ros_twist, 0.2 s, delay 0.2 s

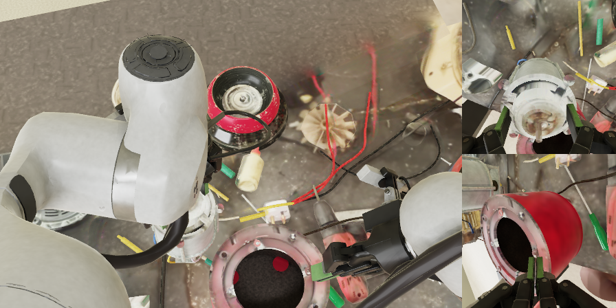R 324 -88 159, 13 64 -76, -13 -74 -65, 1. L 463 90 208, -2 2 -100, 46 -89 -3, 70. Camera 136 103 973, 45 -12 -88, -26 -96 0

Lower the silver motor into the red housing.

right_twist: {linear: {x: 0.000, y: 0.000, z: 0.000}, angular: {x: 0.00, y: 0.00, z: 0.00}}
right_gripper: {position: 0.000}
left_twist: {linear: {x: -0.018, y: -0.013, z: 0.147}, angular: {x: 0.00, y: -0.01, z: -0.02}}
left_gripper: {position: 0.029}
